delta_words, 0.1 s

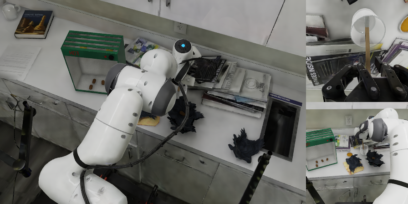R 150 1096 995, 9 92 38, -97 -1 26, 35. Camera 1227, 0 80 60, 100 0 0

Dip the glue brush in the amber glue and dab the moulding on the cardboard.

R right 3 down 12 away 13 tipright 1 open 1
